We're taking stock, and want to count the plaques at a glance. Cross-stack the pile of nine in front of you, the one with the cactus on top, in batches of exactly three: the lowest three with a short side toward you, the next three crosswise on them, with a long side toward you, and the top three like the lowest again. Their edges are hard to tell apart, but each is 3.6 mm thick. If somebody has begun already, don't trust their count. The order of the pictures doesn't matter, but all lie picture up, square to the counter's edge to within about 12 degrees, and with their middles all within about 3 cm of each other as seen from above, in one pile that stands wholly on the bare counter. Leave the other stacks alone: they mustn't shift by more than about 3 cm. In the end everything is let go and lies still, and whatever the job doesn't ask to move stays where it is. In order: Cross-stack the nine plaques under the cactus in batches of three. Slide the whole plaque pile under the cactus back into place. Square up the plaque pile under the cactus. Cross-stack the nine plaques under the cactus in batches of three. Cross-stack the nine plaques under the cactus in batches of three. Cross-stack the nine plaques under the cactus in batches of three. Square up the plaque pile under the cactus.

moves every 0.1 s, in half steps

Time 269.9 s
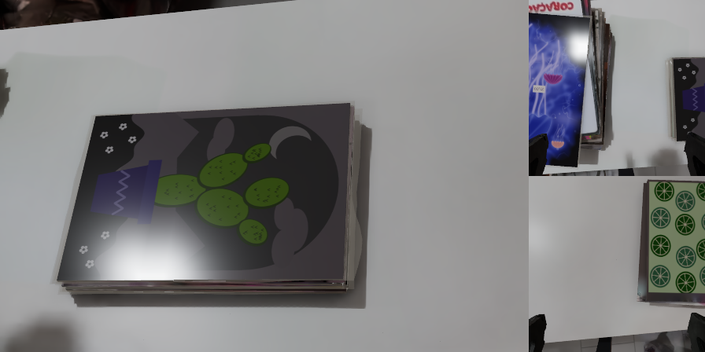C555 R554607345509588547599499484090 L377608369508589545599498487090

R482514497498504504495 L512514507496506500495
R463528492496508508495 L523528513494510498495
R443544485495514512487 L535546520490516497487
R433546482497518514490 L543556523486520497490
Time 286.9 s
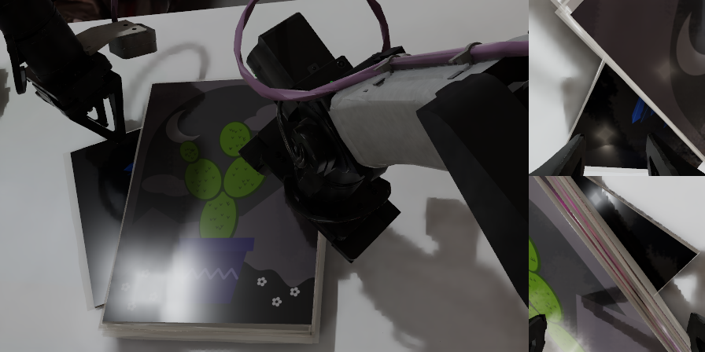C555 R476672354468591526562541433089 L422673385521595476564468430039

R513474515514516501500 L491490513498506498500
R515470521514512499500 L490490505
R515470521512510499500 L490490501
R515472519512510499500 L494490502
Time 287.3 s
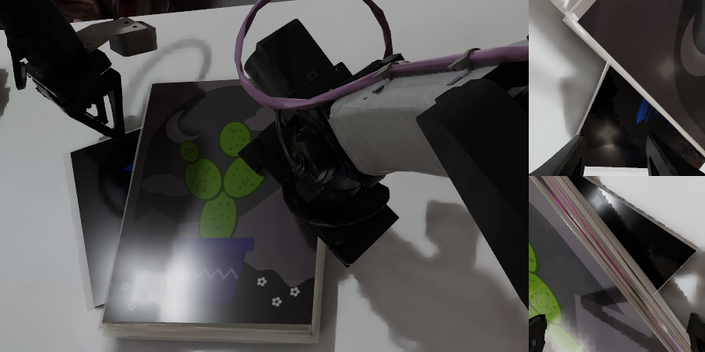C555 R476672354469591528560542432089 L422673386521595476563468429039

R515472519512508499500 L494490502
R515476517510508499500 L494490502
R513486511506506500500 L494492502
R508498504 L498494502
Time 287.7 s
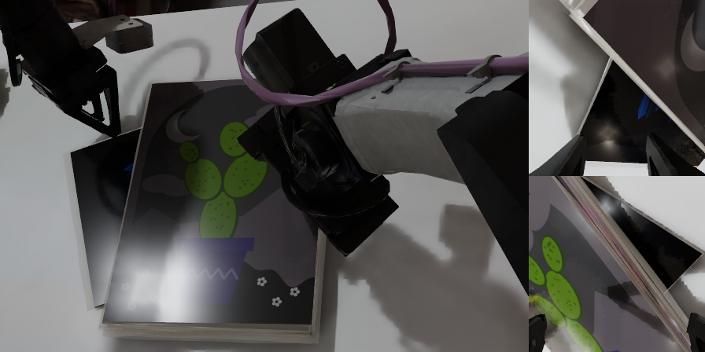C555 R476668356469589533559545433089 L421672386521595475563468429039

R508504502
R506502502
hold
hold
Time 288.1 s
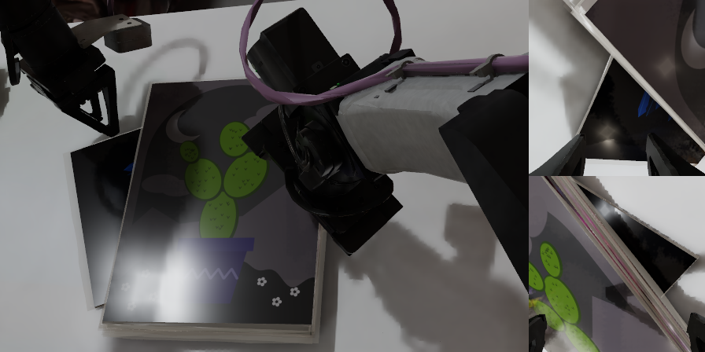C555 R477668356470589534558545432089 L421672386521594475563467429039

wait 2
R498512506 L502512502
R501522512500498498500 L500522502
R501528514 L500526502
R499536510 L500528504
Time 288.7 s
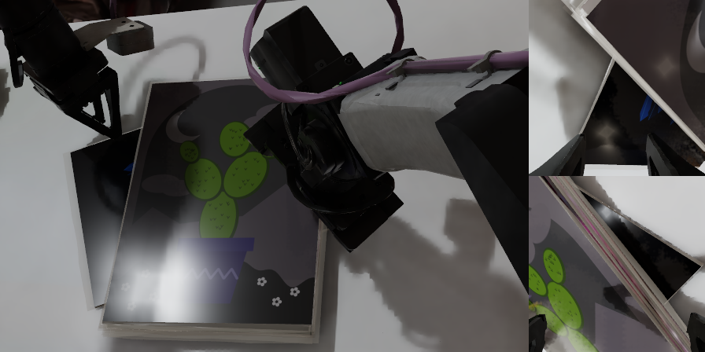C555 R478669358470589535557546432089 L421673386521594474562467429039

R498538504498496498500 L498530500
R498534502 L498530500
R500534500 L498530498
R498536498 L498530500
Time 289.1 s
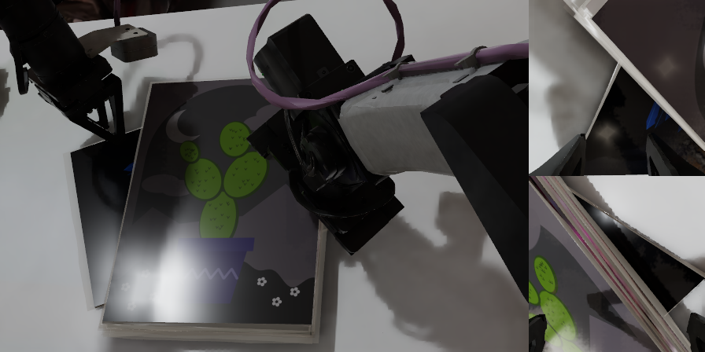C555 R478672359470589535557546432089 L421676386521594474562467429039

R498532498496496498500 L498524500
R498530496496496498500 L498522500
R498528498496496498500 L498522500
R498526496496496498500 L498520498
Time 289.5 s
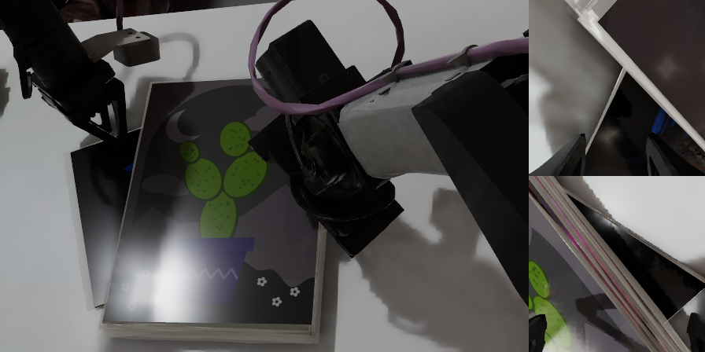C555 R478674359470589535557546432089 L421678387521594475562467429039

R500526494496496498500 L498516498
R500524494496496498500 L498514498
R500522494496496498500 L498512498
R498520496496496498500 L498512498
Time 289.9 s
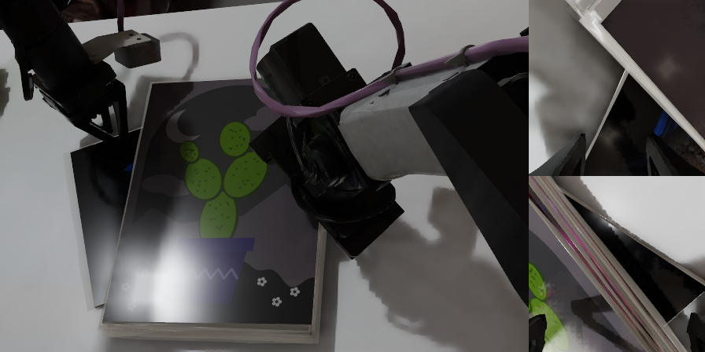C555 R478674359470589535557546433089 L421679387521594475562467429039

R500520494496496496500 L498510496
R500516494496496498500 L498508496
R498508496 L498506498
R498506498 L498506498
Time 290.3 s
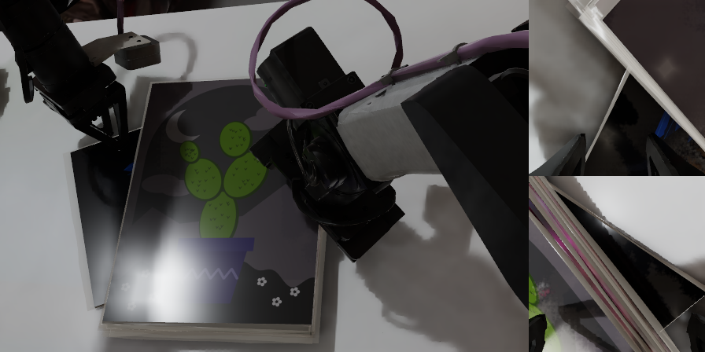C555 R478676359470589534559546433089 L421679387522594475562466430039

R500506498 L498506498
R500506498 L498506498
R500506498 L498506498
R498508500 L502506496
R496508504 L506506492
R496510508 L505506490
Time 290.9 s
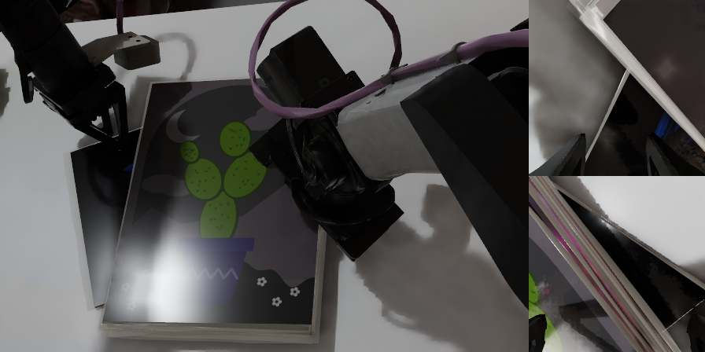C555 R477676359469589534559546433089 L421679387523594475562466430039

R497512510 L503506488
R499512512 L503506482
R499510516498498498500 L503506478498498504500
R499508520500496498500 L500504472496494504500
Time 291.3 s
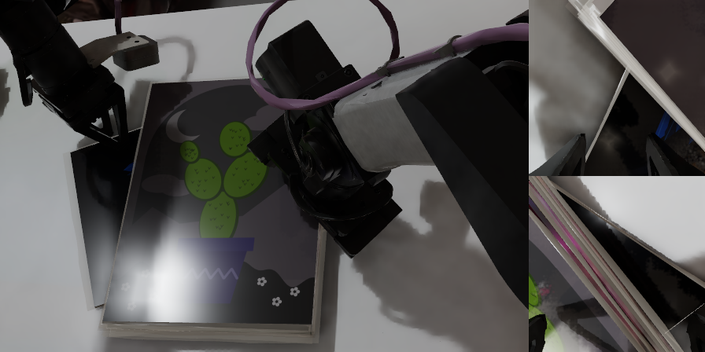C555 R477676359469590532559544432089 L421679386524595477562467429039

R500506526502492498500 L498504466494492504500
R502502530504490498500 L496502460494488504500
R504500534506490500500 L494502458492486504500
R506498536510490499500 L493502456488486507500
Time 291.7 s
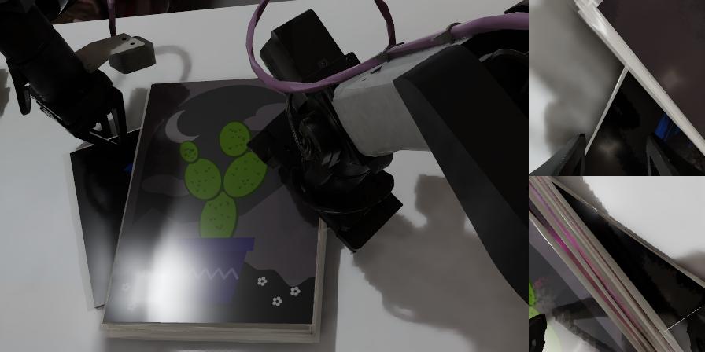C555 R477676359467591526562542433089 L421679386525595482565470430040

R506494540512490497500 L491502450486486507500
R509494544514490495500 L489500445482484507500
R509492548516492495500 L488500441482484507500
R509492550516494495500 L489496443480486507500
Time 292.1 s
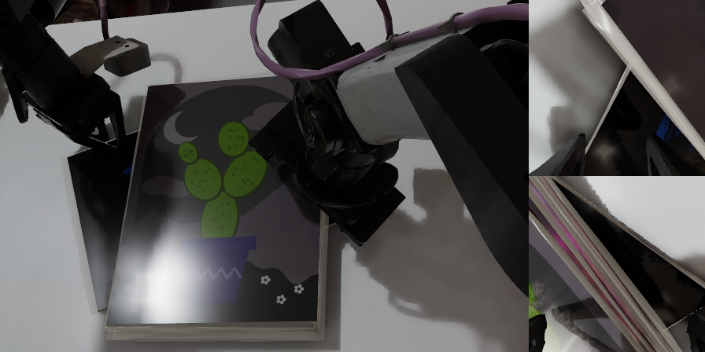C555 R477676360465591523565541436089 L421679385526595486569471433040

R509492546516496495500 L491496446480490507500
R507492544516498495500 L491492450480492505500
R506490542518500495500 L491492452480494505500
R506490542518502497500 L491492452480494505500
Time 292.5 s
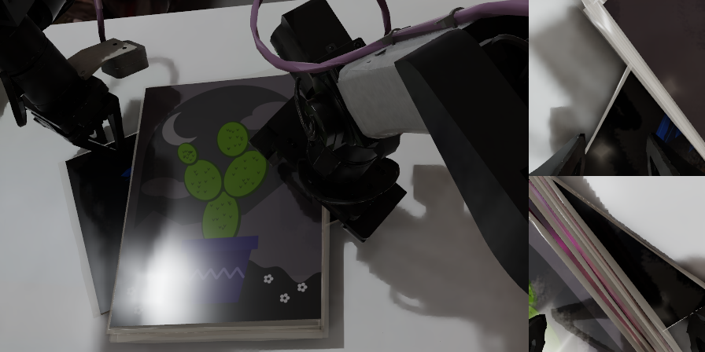C555 R477676361464591522566541438089 L420679384526595486570471435040

R500500500500500500500 L500500500500500500500
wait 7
R501502510510512497500 L502502492490508503500
R501506518520522497500 L501506486480516507500
R501506524520520497500 L503508480480514507500
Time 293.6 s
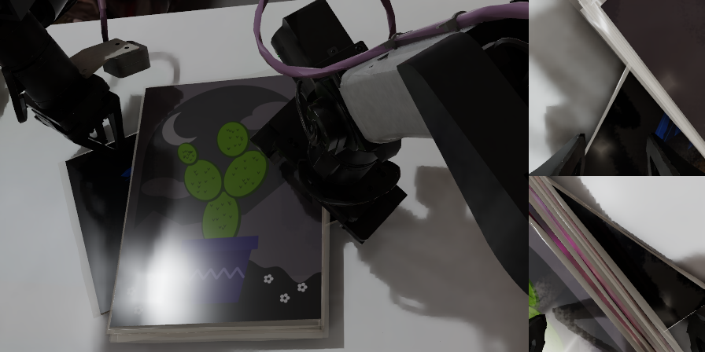C555 R477676361465590525563543436089 L420679384525595481569469434040

R502506530516514495500 L504508472486510505500
R500504536512506495500 L504510466492504502500
R500504540512502495500 L504510460492500502500
R499500546512496495500 L501510450492494502500
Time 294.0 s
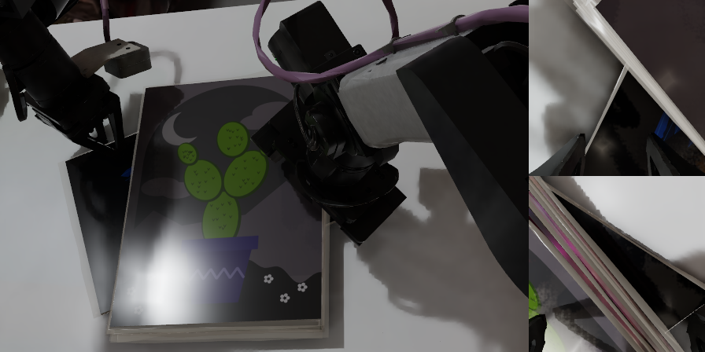C555 R477676361466591526562542434089 L420679384525595482568470433040

R497498552514492497500 L498508440488488505500
R498494560516486499500 L498506430484482505500
R498488566518482499500 L495506422480478505500
R496486568518478501500 L497506416480474503500
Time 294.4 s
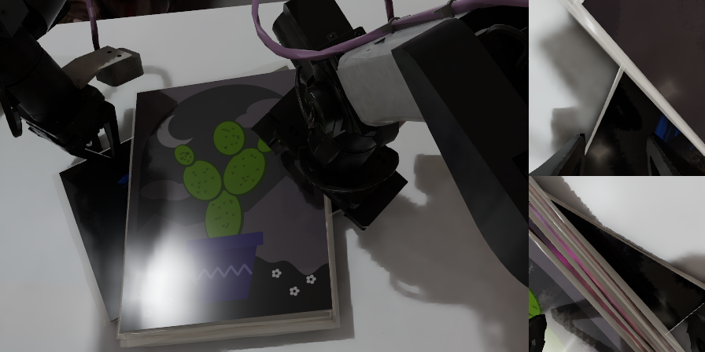C555 R478676365466591523566541437089 L419679381526596487573472438040

R494486566518476501500 L499506414478472503500
R488484565518474503500 L503504416478470501500
R484484571518470503500 L507506417478470501500
R480482567520470505500 L509508419480470501500
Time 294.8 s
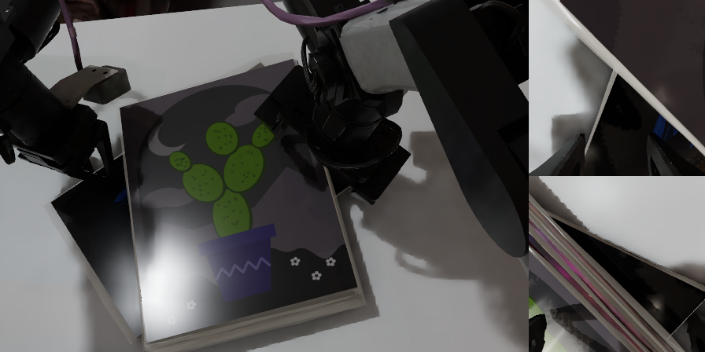C555 R479676370464591520572541444089 L418679374527596490581472448040

R477478557518470505500 L511506421482470499500
R473478554516470505500 L513504423482470499500
R471478554516470507500 L513504423480470499500
R465482552517470509500 L516500425480470497500
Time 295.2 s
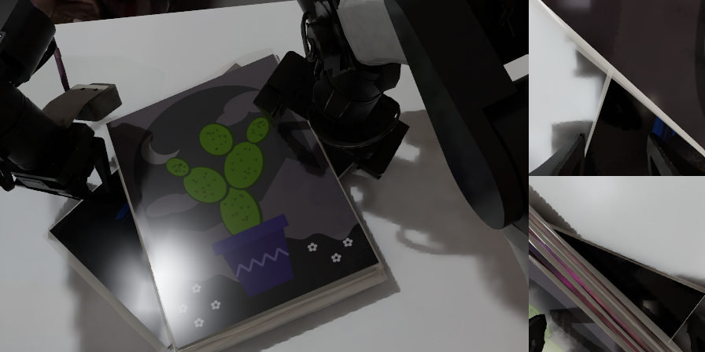C555 R479676375463591517578541453089 L418679368528596494587471460040

R461482550515470509500 L518500427482470497500
R455484549515470511500 L520502427484470497500
R457482545513470511500 L524506428486470497500
R456478539511470511500 L526502434486470495500
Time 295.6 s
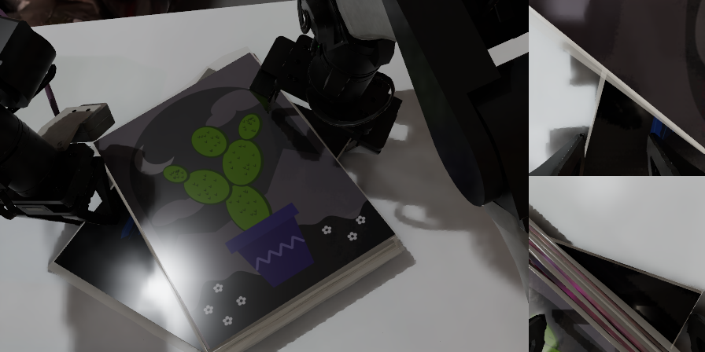C555 R477676381461591515583541462089 L419679360529596496592471473040

R456474533509468512500 L528506438488470495500
R452474529509468513500 L528502440488470495500
R447476525509468513500 L530500440488470495500
R443478523507468516500 L533502442488470495500
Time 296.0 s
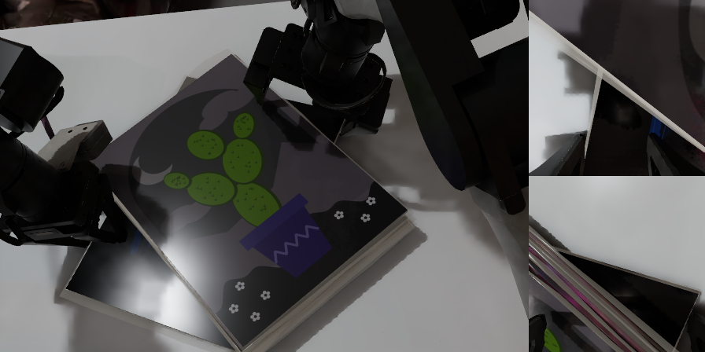C555 R475676385460591511587541472089 L422679354529596499594471484040

R439478522507468516500 L533504446490468495500
R437480518505468516500 L539498444490464493500
R435482516505468516500 L540498437492460494500
R434482508505468516500 L548498437490458493500
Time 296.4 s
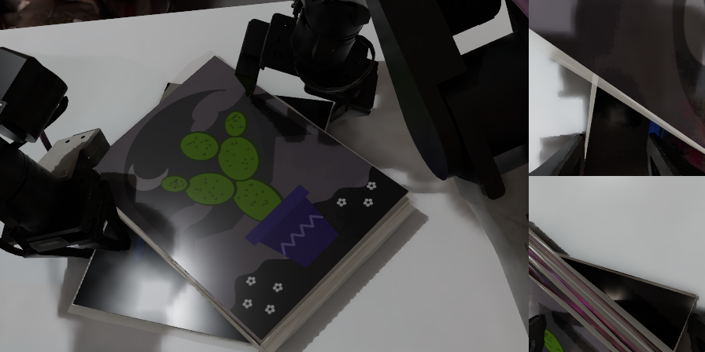C555 R472676389459591508589542482089 L424679350530596501595471494040

R436480504505470516500 L546498435494458496500
R440482496501472516500 L536492462492466492500
R443484491501478514500 L527492482494466494500
R441484491501480514500 L527492482498468496500
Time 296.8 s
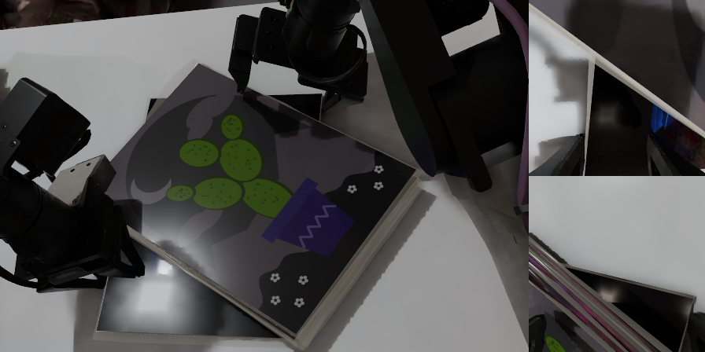C555 R470676391457590505590543489089 L427679343529596501596471505040

R441486487501480514500 L523492489500474494500
R439486488499480514500 L523488491500478494500
R437486488501478514500 L525488488502482494500
R439486488499480514500 L523486491502486494500
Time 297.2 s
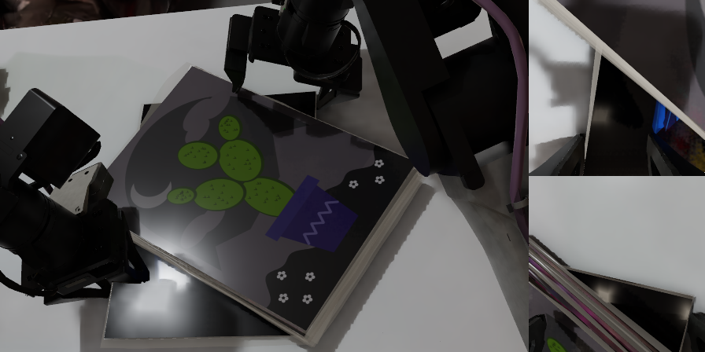C555 R469676392457590503590543493089 L429680341527596503595473514040

R443488485499484514500 L520486495502490492500
R447486483499486514500 L518484501504492492500
R451488481499488514500 L518484503504494492500
R451488483499488514500 L518486503504496492500
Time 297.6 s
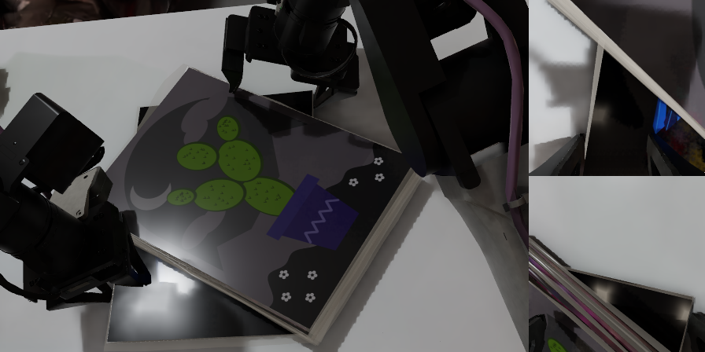C555 R468676392457590503590543495089 L429680340527596503595473517040

R500500500500500500500 L500500500500500500500
R500500500
hold
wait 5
R514490497 L490490501500500500485
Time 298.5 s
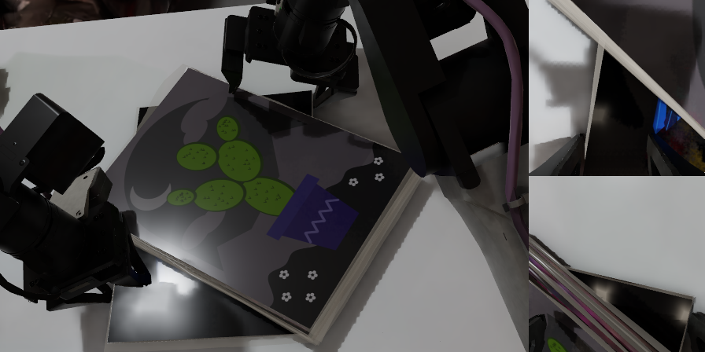C555 R468676392457590503590543496089 L429680340527596503595473518037

R532478496 L480482499500500500485
R538450496 L482480505502496498466
R540422492 L491478513504492494474
R544396493 L493484520506488496490
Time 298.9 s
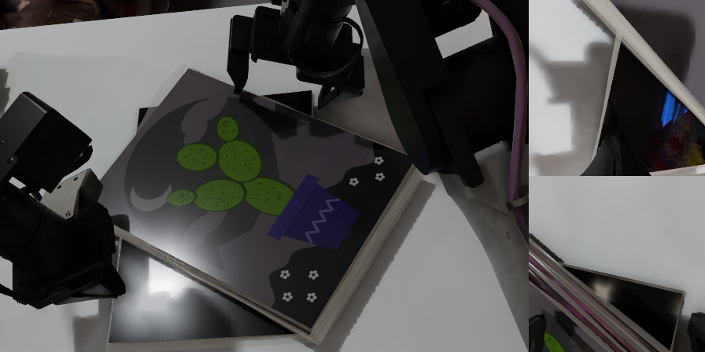C555 R470676391457590500590543495089 L427678340528596501594473519000

R547380489504492500490 L487490525506484496500
R545370487508484500490 L486490529508480498500
R556382473508472500476 L486488535510476495500
R566400460506462498481 L490486539510476495500
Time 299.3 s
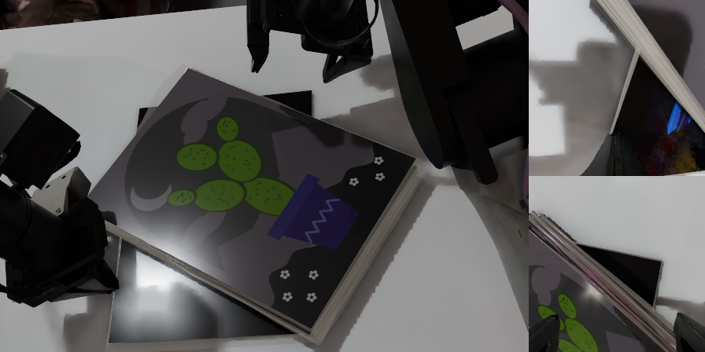C555 R474666391457590499590543500072 L425679341528596502593472525000

R575430447504456496472 L491486543512474493500
R577448445504452496482 L489486543512474495500
R577470443504450496472 L488488541512474495500
R577488439504448496481 L489486543512474495500
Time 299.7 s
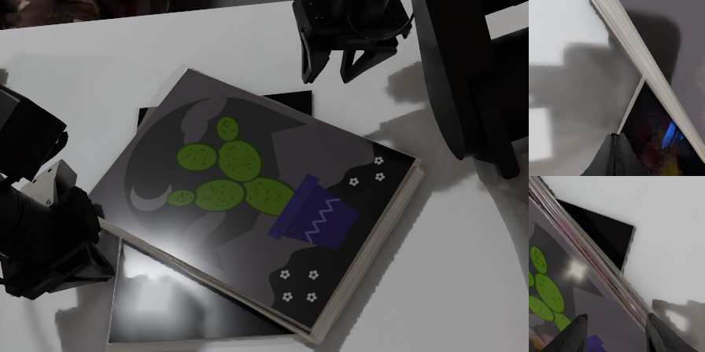C555 R485664385460591489589541521031 L423679345530595507589469535000

R577504441504448496473 L489486543512472495500
R577512445506448496483 L487486543512472495500
R558494462508462496491 L488486537510478497500
R547482475512470497492 L488486537512478497500
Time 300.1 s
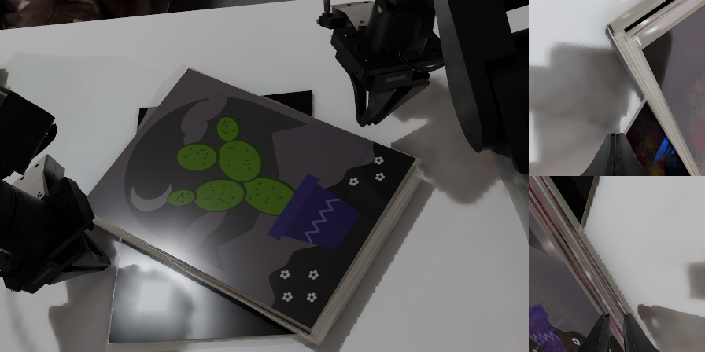C555 R493672377465591478583541538004 L422678348532594511584467543000

R537474486514476497492 L488486539512478497500
R531480490512482497500 L490486535512480497500
R528486496510490497500 L492486531510484499500
R522494499508494498500 L493486524510490499500
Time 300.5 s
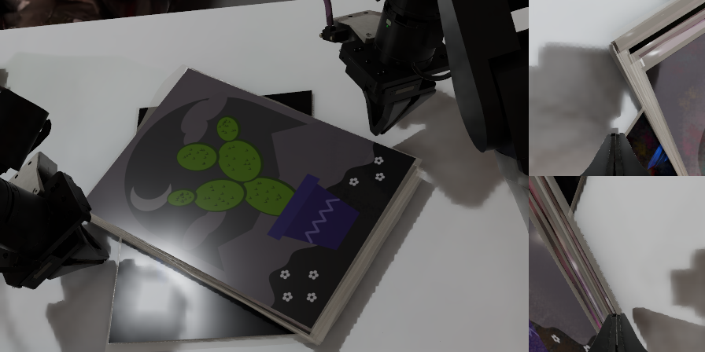C555 R495675375467592478579540546000 L422678349532594513581466547000

R520502499506496498500 L493486522510492501500
R518504499 L493488522510492501500
R518508499 L493488522510492501500
R518504497 L495490520508494502500
